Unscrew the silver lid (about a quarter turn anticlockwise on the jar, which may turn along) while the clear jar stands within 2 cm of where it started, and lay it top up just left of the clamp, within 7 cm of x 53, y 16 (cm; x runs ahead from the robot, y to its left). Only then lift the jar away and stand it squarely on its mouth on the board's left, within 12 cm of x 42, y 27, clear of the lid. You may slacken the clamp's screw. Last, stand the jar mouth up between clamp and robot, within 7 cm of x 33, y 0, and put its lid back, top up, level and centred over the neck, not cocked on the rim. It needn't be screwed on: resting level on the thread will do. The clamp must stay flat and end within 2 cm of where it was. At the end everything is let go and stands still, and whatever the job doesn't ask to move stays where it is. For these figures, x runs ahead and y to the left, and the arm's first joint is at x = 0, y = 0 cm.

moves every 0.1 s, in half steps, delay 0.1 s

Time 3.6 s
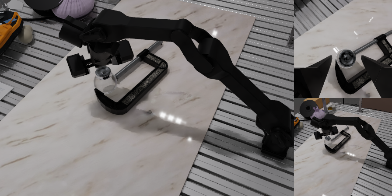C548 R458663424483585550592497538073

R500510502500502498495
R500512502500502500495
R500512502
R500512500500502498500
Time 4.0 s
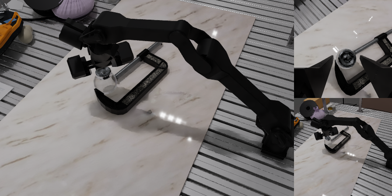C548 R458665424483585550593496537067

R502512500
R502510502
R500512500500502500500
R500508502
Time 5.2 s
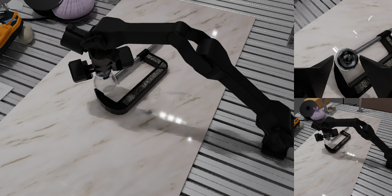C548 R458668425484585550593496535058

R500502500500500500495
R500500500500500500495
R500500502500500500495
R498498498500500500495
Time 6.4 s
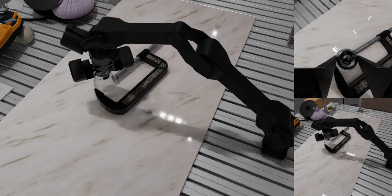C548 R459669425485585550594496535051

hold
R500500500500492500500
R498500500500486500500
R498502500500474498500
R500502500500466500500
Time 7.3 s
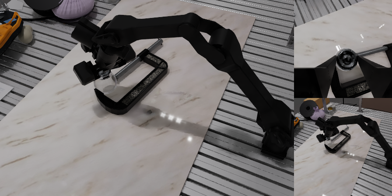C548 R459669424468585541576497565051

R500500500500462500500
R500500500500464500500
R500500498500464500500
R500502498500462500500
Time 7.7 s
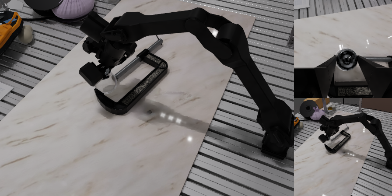C548 R459668424459586532559498581051

R500498500500462500500
R500500498500462500500
R500498498500462500500
R500500498500462500500
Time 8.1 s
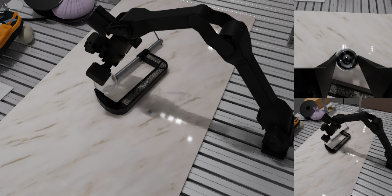C548 R459668424451585518533499594051

R500502498500462500500
R500500498500462500500
R500498498500462500500
R500500500500464500500
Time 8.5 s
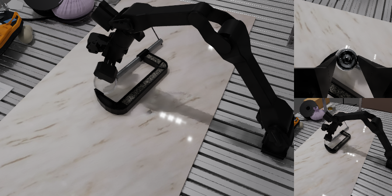C548 R460668424448585503507500600051

R498498498500462500500
R500500498500462500500
R500498498500462500500
R500498498500462502500
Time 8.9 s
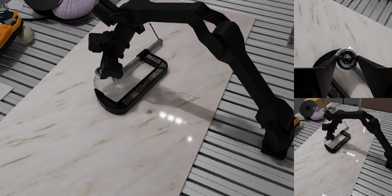C548 R460668424449585489481501598051

R500500500500472500500
R500500498500478500500
R500494500500490500500
R498486500
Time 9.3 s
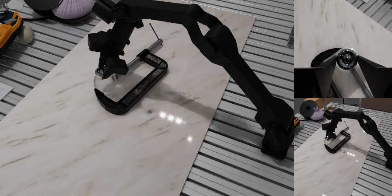C548 R460668424451585480465502594051

R498482500
R500482500
R500490500
hold
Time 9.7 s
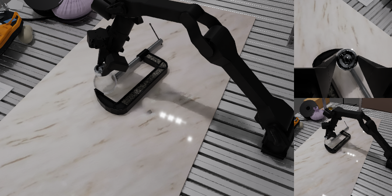C548 R460665423450585480465501594051

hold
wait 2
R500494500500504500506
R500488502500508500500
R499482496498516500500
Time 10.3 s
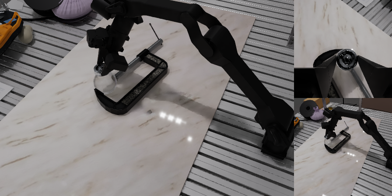C548 R460664423450585481468502595051

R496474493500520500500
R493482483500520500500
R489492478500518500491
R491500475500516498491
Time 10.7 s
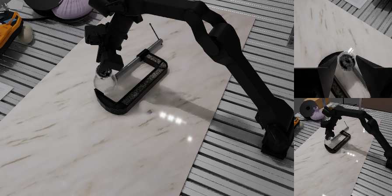C548 R458660420448585488480502598038

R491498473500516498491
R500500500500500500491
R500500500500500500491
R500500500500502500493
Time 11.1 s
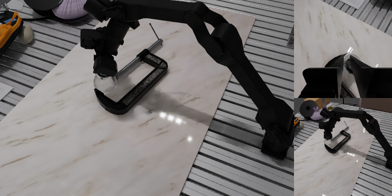C548 R457660419448585490484501599023

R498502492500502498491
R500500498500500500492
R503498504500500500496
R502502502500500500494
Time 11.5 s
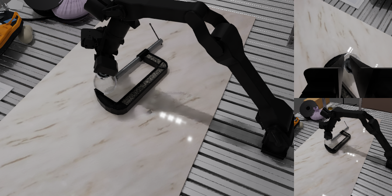C548 R457660418448585491486502599000

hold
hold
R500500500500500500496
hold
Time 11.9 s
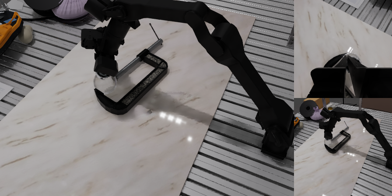C548 R457660418448585491486502599000

hold
hold
R500500500501506504540
R503498506502514508540
R505498507502524512540
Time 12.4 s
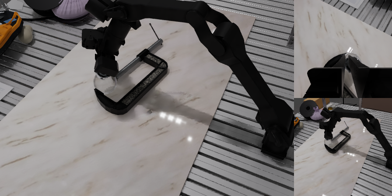C548 R457660418446584494490501600029

R508496509503530514540
R505496507502524512523
R504498507502520512512
R503498506504522511500
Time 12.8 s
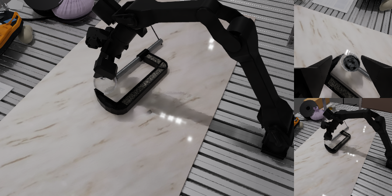C548 R458660419439579505507499600072

R505498507504524511500
R507498507502526512500
R507498507503524514500
R505496507503524514500
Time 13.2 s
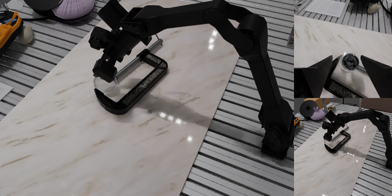C548 R459659420435574518524497597070

R506496509502526512500
R506498509502524512500
R505496507503524514500
R505498505502516508500
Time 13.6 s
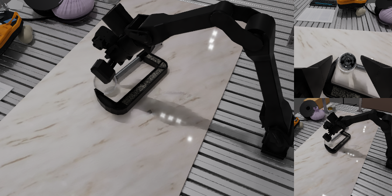C548 R460659422433567531540498591070

R505496503501514506500
R505498505502514508500
R503498506501510506500
hold
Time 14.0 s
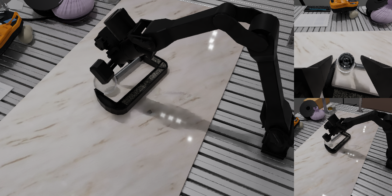C548 R460658423433564538549499587070

hold
hold
hold
R500510498
R498520498
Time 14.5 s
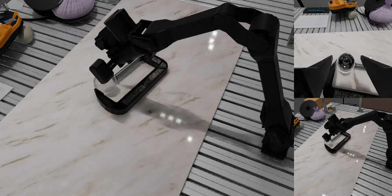C548 R460658423433564538549499587070

R500524498
R500524500500500500495
R498520500500500500495
R498518500
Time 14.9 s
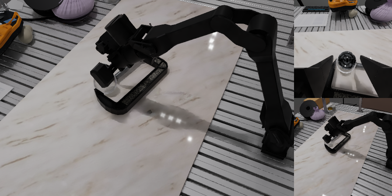C548 R460663423433564538549499587062

R500518500
R498516498
R498516500
R498512502
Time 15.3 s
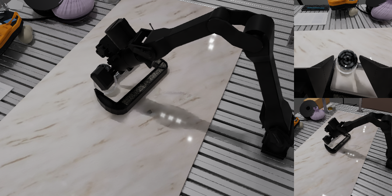C548 R459665423433564538549499587064

R500512502
R500506500
R500504500
R500504498500500498494
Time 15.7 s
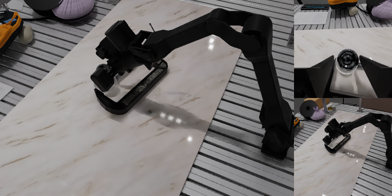C548 R459666423433564538549499587064

R502504502500500500494
R502502500500500500489
R502502500500500500489
R498498498500500500494
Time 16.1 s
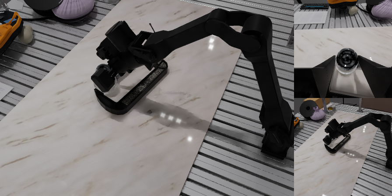C548 R460667423434564538549499587051

R498500500500500500489
R500500502500500500494
R500500500500500500494
R502492500500500500489
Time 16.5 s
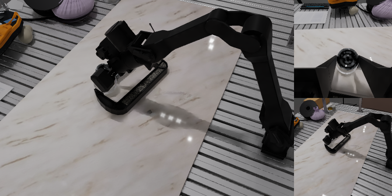C548 R459667423433564538549499587049

R502482498500500500494
R502476498500500500494
R504474499502500500494
R502488498500500500505
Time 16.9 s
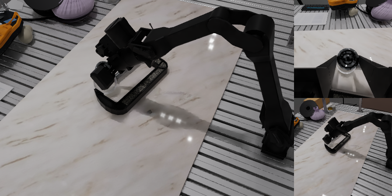C548 R460663423434564538549499587049

R500494500
hold
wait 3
R500492500
R500486500
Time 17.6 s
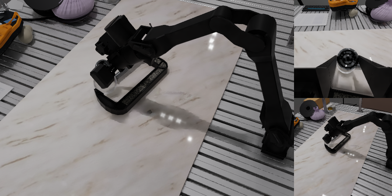C548 R460662423433564538549499587049

R499480494500498498500
R496474489499496496500
R496482491
R493492485496496493500
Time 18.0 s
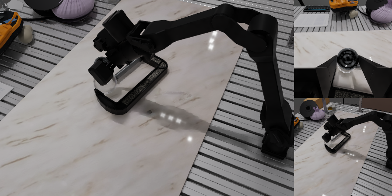C548 R459658421434566537548498588049

R489500478494492489500
R489500474493492487500
R489500474495492487500
R489500474496492489500
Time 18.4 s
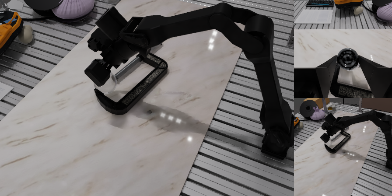C548 R457657417438572531543499590049

R486506472496490489500
R486508472494490489500
R489506474496492489500
R489506474496492489500
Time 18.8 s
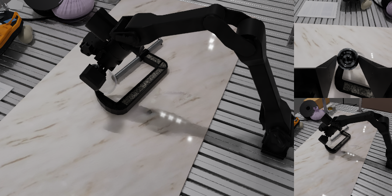C548 R455658411442578525537499593049

R489510474496492491500
R489514474497492494500
R489518476497492494500
R489518476497494494500
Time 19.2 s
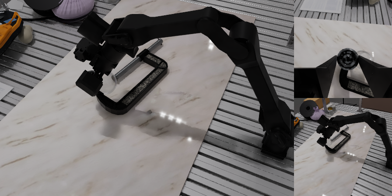C548 R453661406445581520532499595049

R489516478499494494500
R489518478499494494500
R490518480499494496500
R490520482500494498500
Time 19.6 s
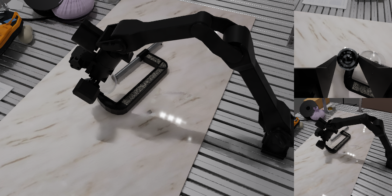C548 R452664401447583517528499596049

R492524479500494498500
R492524479500494500500
R492524481500494500500
R490522480500494500500
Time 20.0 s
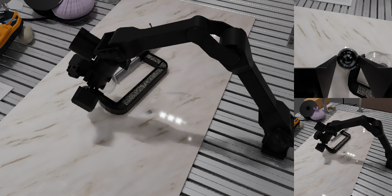C548 R450668397446583515524499597049

R492522479498494498500
R493518483
R493520485500498498500
R493520483500496500500
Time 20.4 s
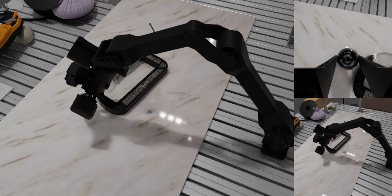C548 R448672394447584512521500598049

R493522483500494500500
R490524482
R490524482500496500500
R492524481500496500500
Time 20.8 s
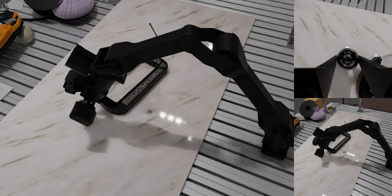C548 R447676390446584510518499598049

R492526481500494500500
R495522487
R496522489
R494524489500496500500
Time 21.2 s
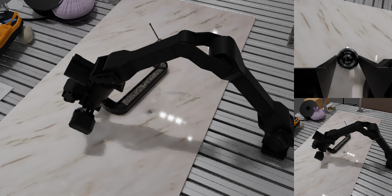C548 R446680387446584509516499599049

R496530489
R496522493
R499518494
R502516500
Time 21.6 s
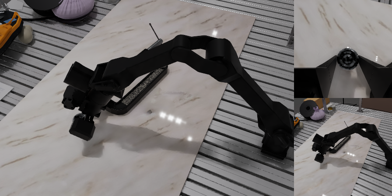C548 R445684385446584508514499599049

R502512500
R500506500
R500504500500498498520
R500502500500500500520
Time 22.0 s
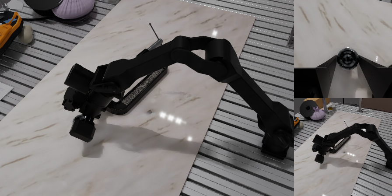C548 R445685385446583508514500599055

R500504500502500500513
R502504500
hold
hold
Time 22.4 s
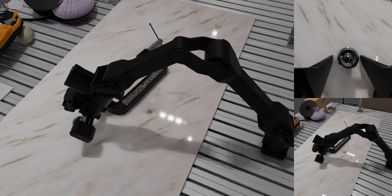C548 R445686385446584508514499599068

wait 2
R500488502501500506500
R500478502500500512500
R498472500501500516500
R498470500503500516500
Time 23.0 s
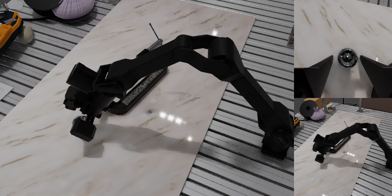C548 R445682386440580509514499599068

R500468498503500516500
R500470500503500516500
R500476500500500512500
R500478500500500512500
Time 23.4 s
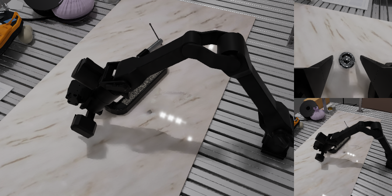C548 R444677385433574510514499599068

R500472500503500514500
R498470500503500516500
R498470498503500516500
R500478500500500512500
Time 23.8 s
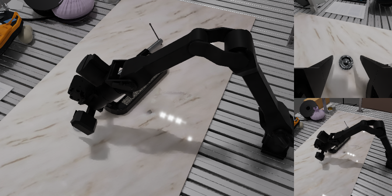C548 R444672386426567511514499599068

R500478500500500512500
R500474500501500514500
R500482500502500508500
R500492500
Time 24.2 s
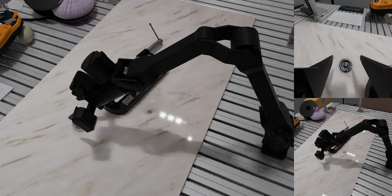C548 R443667386420559512514499599068

hold
hold
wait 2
R501500504500502502500
R503498516501504506500
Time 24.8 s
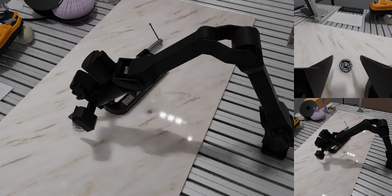C548 R443667386421560512514499599068

R508496531502506512500
R514494548503510516500
R522492559504512522500
R529488566505514524500
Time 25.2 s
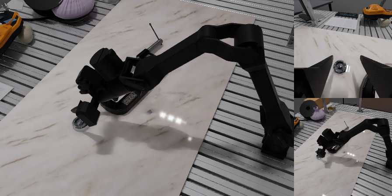C548 R446666394416551518520499598068

R540486570505516526500
R546482570507516527500
R554482567509516527500
R557478560509516527500
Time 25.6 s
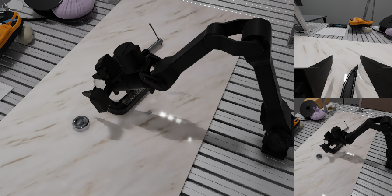C548 R453663407411536528530499595068

R559476554509516525500
R558478546508514521500
R551480533507510517500
R540486525505508513500
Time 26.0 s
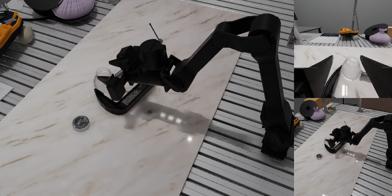C548 R464658418410517540540499591068

R525490515504504509500
R511496504
hold
hold
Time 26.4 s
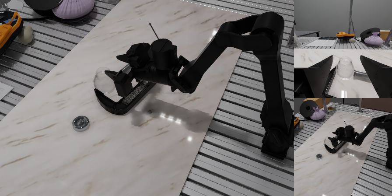C548 R467656420410513542542499591068

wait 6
R493510504
R485518507
R489516504
R489514504
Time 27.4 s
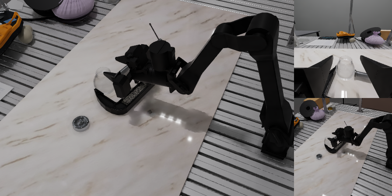C548 R466659421410513542542499591068

R485518505
R483524507
R483524507
R487518507
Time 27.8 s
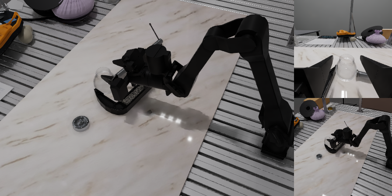C548 R463663421410513541542499591068

R483516507
R479516508
R477520509
R485516509
